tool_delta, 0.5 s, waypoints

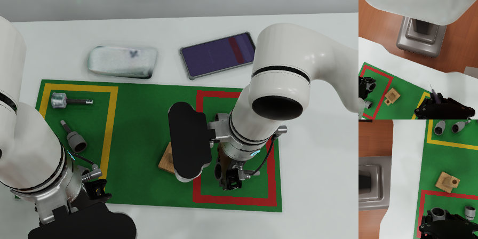R 77 664 212, -6 100 2, -10 -3 99, 33. L -128 540 114, 0 100 0, -92 0 -40, 10. Camera 763, 0 91 42, 100 0 0

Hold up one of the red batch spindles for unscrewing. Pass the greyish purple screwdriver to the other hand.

R494512511504485496468 L500501499500500572490
